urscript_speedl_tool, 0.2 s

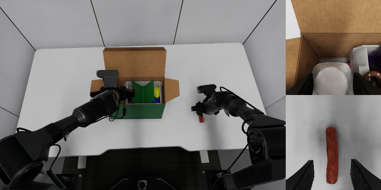R 279 826 308, -2 98 17, 100 0 9, 44. L -111 704 347, -2 81 58, 100 1 2, 47. Camera 880, 0 91 42, 100 0 0

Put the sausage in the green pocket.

speedl(in_tool([-0.004, 0.001, 0.063, 0.00, 0.00, 0.00]), a=5) # right
rq_move(138) # right
speedl(in_tool([0.048, -0.010, -0.136, 0.00, 0.00, 0.00]), a=5) # left
rq_move(117) # left
